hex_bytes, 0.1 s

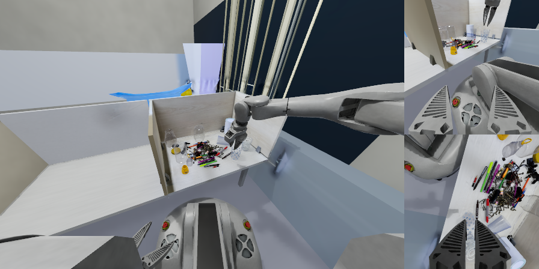R 210 483 594, 6 94 32, -65 -21 73, 23. L -175 606 170, 42 53 74, 87 0 -49, 119. Base. Camera 657, 0 54 84, 100 0 0

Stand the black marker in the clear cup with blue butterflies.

800800800800800800D1080080080080080080002D8358237FA
